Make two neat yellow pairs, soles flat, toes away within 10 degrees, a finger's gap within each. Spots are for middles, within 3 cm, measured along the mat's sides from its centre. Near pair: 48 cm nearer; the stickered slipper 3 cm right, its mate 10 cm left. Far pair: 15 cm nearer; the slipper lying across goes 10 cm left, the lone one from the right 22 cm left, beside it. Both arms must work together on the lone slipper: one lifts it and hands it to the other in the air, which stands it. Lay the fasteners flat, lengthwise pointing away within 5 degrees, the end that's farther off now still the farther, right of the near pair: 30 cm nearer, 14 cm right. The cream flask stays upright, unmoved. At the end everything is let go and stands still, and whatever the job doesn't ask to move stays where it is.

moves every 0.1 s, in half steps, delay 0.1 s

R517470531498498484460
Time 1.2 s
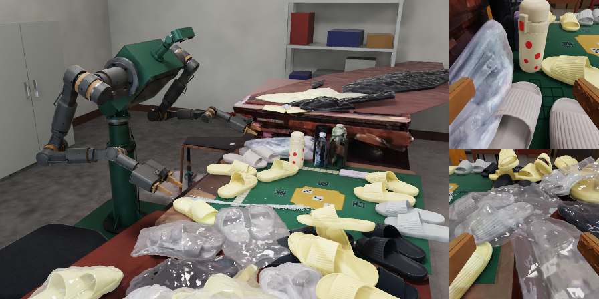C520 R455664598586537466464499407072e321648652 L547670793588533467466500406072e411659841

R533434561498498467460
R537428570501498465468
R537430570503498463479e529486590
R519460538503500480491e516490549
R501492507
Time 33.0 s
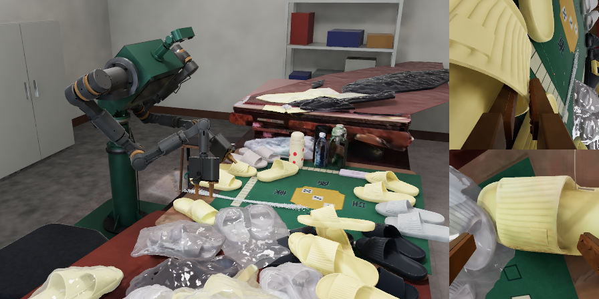C520 R478687632500595470428520566072e410656655 L514694738567558454523425438007e392646795

L500500500500500500494
L500500500500500500495
hold
L500486500
L500470500
L481456479500514500495
L462450459500528500495
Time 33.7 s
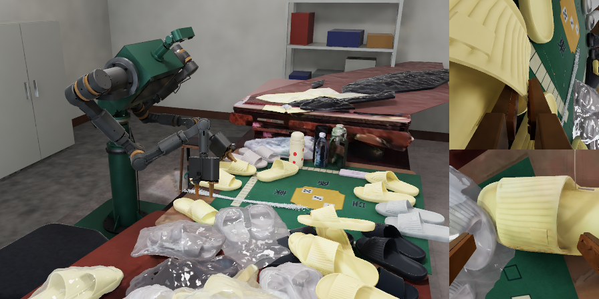C520 R478687632499595470428520566072e410656655 L513691738566559454522426437005e391646795

L474472475500518500496
L496492496
hold
hold
hold
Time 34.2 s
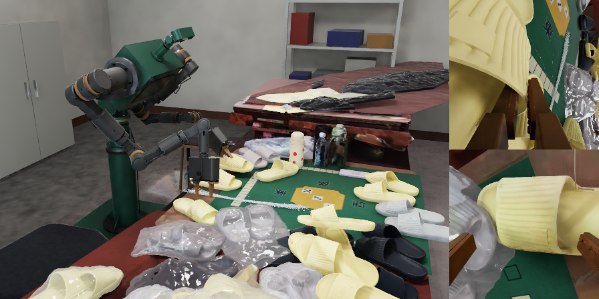C520 R478687632499595470428520566072e410656655 L509685733561559447515425435005e392648799

hold
L493504490496498501496
L486508480493498501496
L487508485
L487512487496498501496
L486516483493498501496
L484516485494500503496
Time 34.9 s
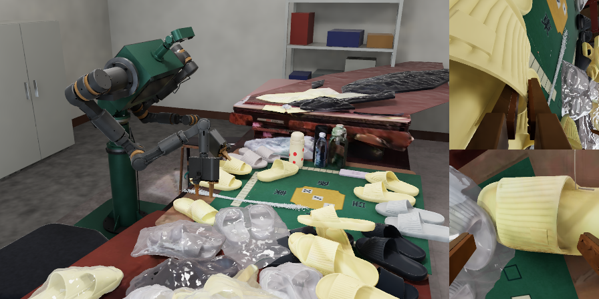C520 R478687632499595470428520566072e410656655 L506688730561556445516423439005e390646798

L493522493
L499526499
L500524500
L500512500500498500518
L500502500500498500518
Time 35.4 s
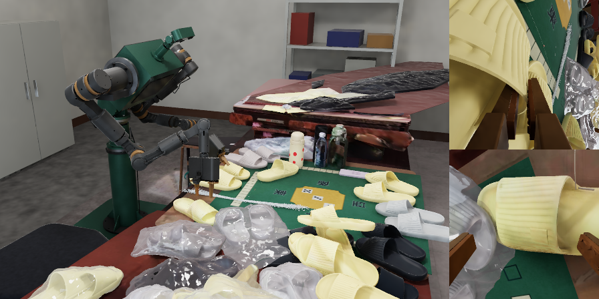C520 R478687632499595470428520566072e410656655 L505693728561556444517422440008e390646799

L500500500500500500511
hold
hold
hold
L472476526
L444450551
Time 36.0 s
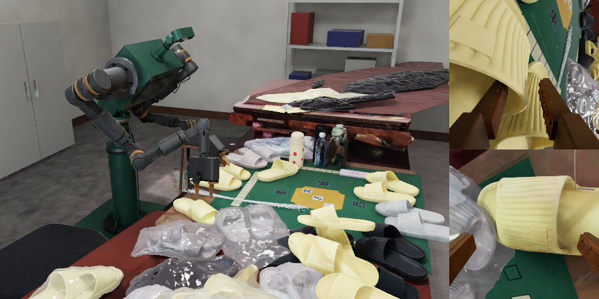C520 R478687632499595470428520566072e410656655 L504692729561556444518421441022e388646799

L454436541
L470430527
L520430511507504496500
L566434501511508491500
L549458498506504494500
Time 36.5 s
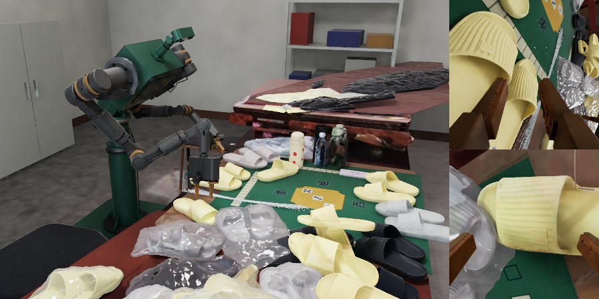C520 R478687632499595470428520566072e410656655 L500676737561558445515424437022e381641802

L517482497
hold
hold
hold
L503502500503500497500e500500500
L508508500510504493500e506502497
